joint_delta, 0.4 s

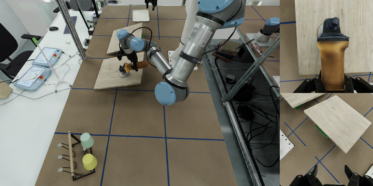R joints 53 -103 142 -87 127 9, 320 -423 294, 5 17 -98, 69 -72 -9, 83. L joints -49 -117 -108 -66 -134 -40, 429 297 176, -29 1 -96, -7 -100 1, 55. Camera 374 1121 1000, 3 -57 -82, -100 -3 -1

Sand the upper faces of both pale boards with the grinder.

L479534490495493527460
